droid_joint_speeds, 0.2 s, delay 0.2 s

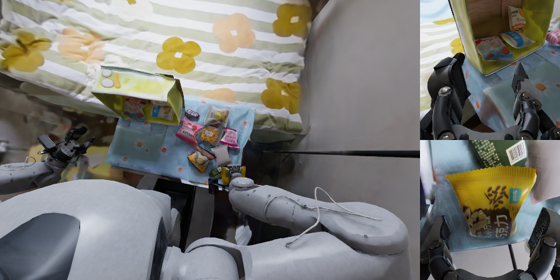R joints 29 -28 -91 -128 -73 2 34, 178 -324 46, 17 4 -98, 95 24 17, 105. L joints 84 -17 -10 -84 35 4 80, 239 350 147, 84 -54 1, -54 -84 1, 55. Camera 215 -202 868, 14 3 -99, 19 -98 0

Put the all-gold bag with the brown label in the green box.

[-0.18, -0.03, 0.14, 0.10, 0.01, 0.02, -0.02, 0.13, 0.00, 0.00, 0.00, 0.00, 0.00, 0.00, 0.00, 0.54]
